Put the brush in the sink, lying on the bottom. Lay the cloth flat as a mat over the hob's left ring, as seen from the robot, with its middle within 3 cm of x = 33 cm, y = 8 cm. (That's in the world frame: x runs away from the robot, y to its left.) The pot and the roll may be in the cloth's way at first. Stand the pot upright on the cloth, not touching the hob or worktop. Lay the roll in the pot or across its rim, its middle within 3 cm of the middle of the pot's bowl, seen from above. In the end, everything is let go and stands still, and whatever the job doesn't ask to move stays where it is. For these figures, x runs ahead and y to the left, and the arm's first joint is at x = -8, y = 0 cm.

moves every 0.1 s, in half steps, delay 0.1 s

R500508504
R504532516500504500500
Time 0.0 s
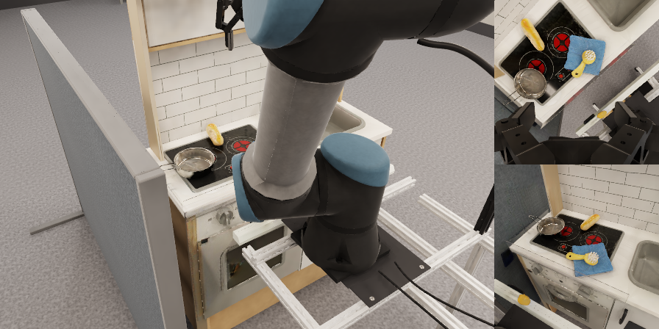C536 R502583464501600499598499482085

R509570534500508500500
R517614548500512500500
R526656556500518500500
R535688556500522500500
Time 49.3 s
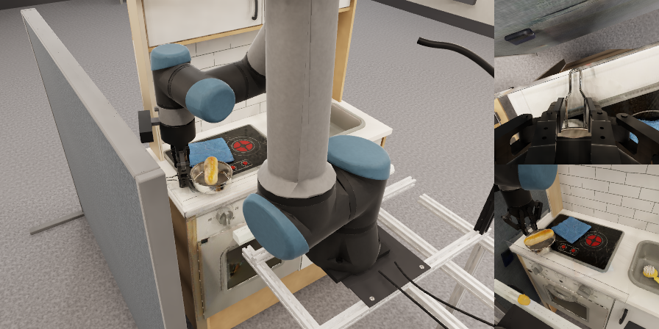C536 R463651442500600500476500597023

R500500500499500498479
R500500500499500498479
R500482509500492500479
R502442524502472499490
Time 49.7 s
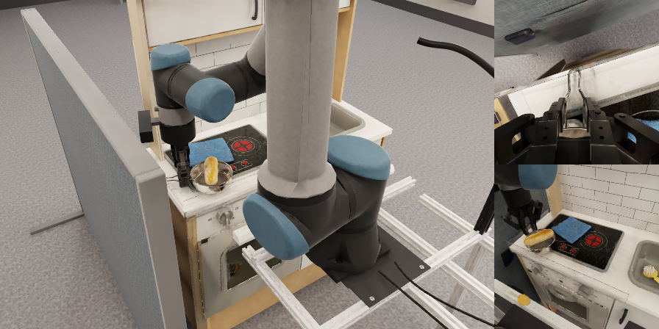C536 R463651442500600500476500597021

R504402537502454499490
R506390540502448499490
R506410531500458500490
R504438520500472500490
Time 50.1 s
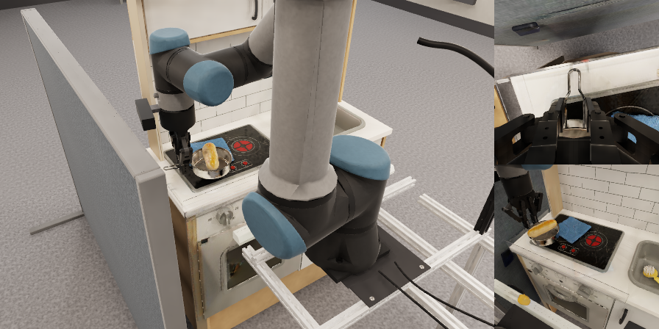C536 R463643445500600500462501592021

R502464512501486502490
R501480506501494502490
R500490504
R499494503
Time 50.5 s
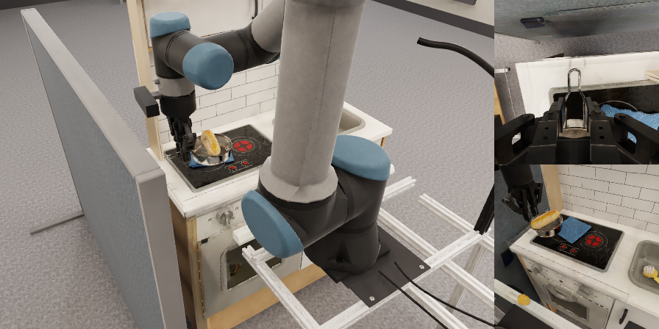C536 R464637447500600500454501589021

R499496503
hold
hold
hold
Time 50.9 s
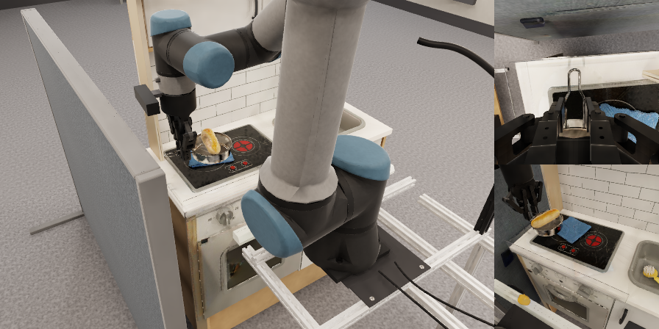C536 R464636447500600500454500589021

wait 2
R499504503500496500490
R500510512500486500490
R501520522500472500490
R503532535500456500490
R504544545500442500490
R507552551500432500490
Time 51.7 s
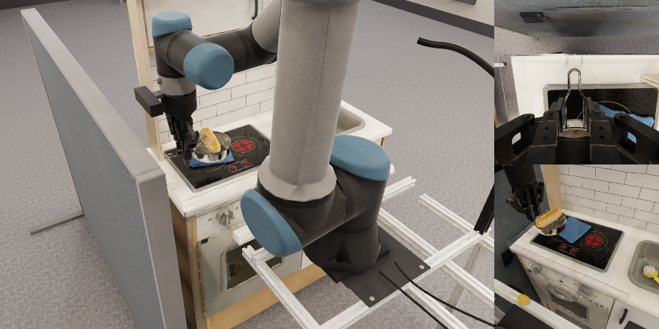C536 R464638450500600500445500584021

R509556554499426498490
R510556552499428498490
R512550546499436498490
R510540535500450500490
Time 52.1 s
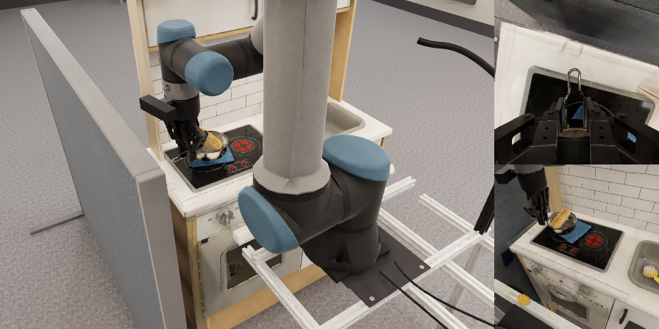C536 R465644456500600500423500564021

R506526524500468500490
R505516513500480500490
R503510505499490498490
R503508501
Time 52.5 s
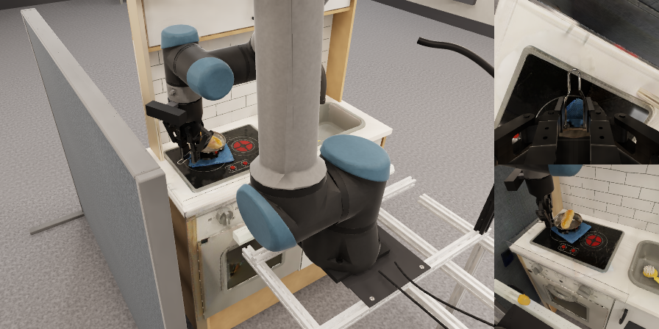C536 R465647460500600500414499551021

R502506499
R502504499
hold
hold
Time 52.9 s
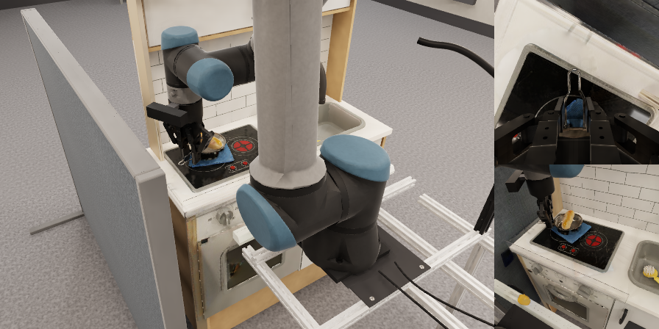C536 R466648460500600500413500549021

hold
hold
R500500500500500500540
R500500500501500502540
R500500500501500502540
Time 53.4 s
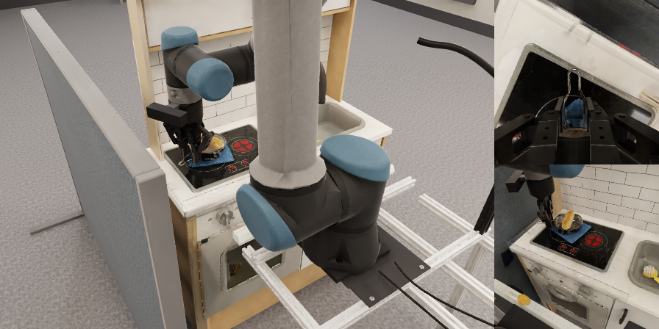C536 R466648460501600500413501549021

R500500500501500502540
R500500500500500500540
R500498500500500500529
R500498500500500500515
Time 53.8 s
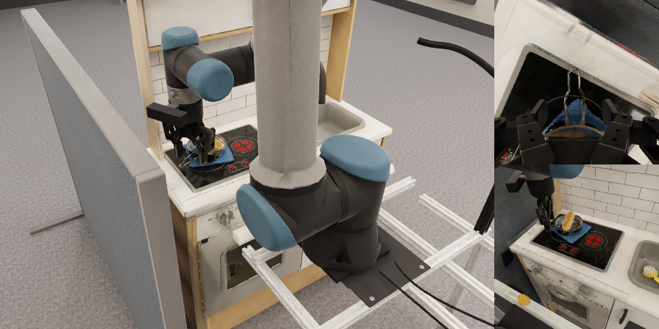C536 R466648460500600500413500549061

R500498500500500500514
hold
hold
hold
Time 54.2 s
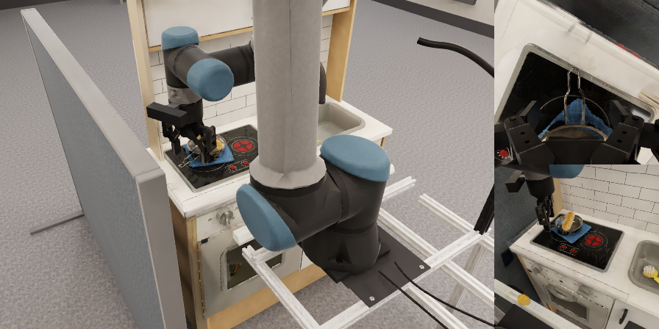C536 R466648460500600500413500549075

hold
R503486496
R507452487
R517408472
R527372458
R535358447
R533374448
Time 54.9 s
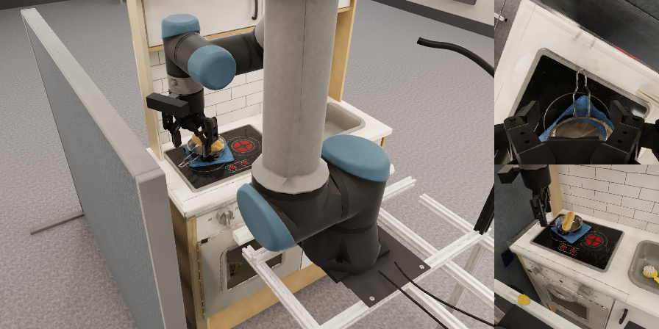C536 R467639457500600500413500549076

R524410461
R516446475
R508472486
R503486494
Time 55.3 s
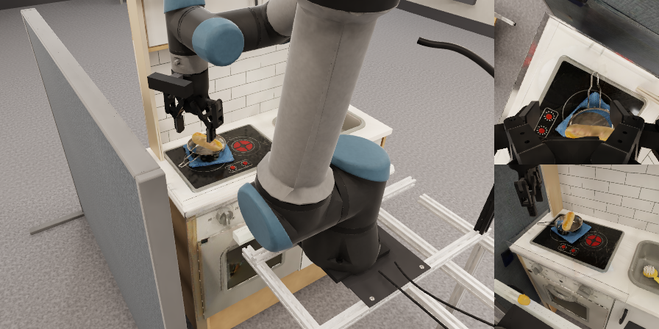C536 R471627452500600500413500549076

R502494499
hold
hold
hold
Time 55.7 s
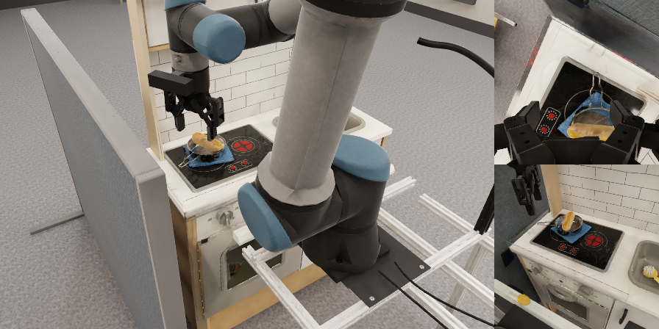C536 R471626451500600500413500549076

hold
hold
hold
hold
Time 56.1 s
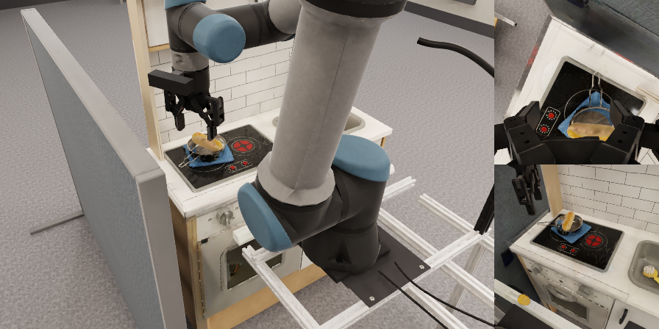C536 R471626451500600500413500549076

hold
hold
hold
hold
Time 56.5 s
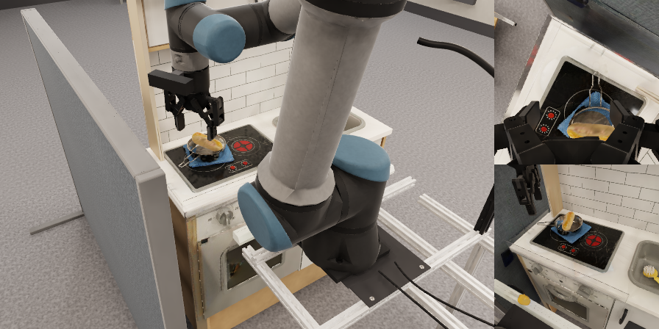C536 R471626451500600500413500549076

hold
hold
hold
hold
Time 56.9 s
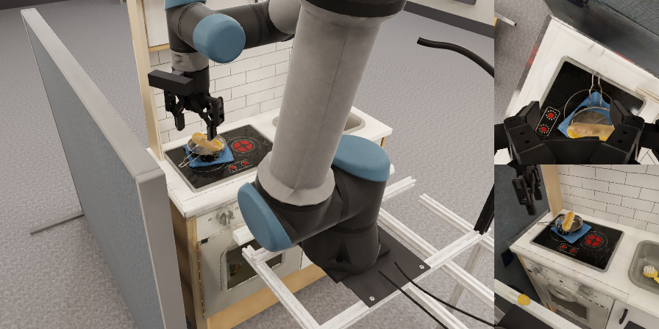C536 R471626451500600500413500549076

done
